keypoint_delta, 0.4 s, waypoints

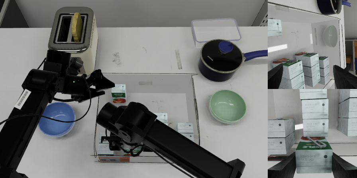R -15 759 240, -2 99 14, 100 3 -3, 50. L -96 699 402, 79 58 21, 61 -79 -8, 70. Camera 898, -1 87 50, 100 1 0

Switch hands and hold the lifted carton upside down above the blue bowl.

R523453490488475557465486563 L494501500506462503536470499
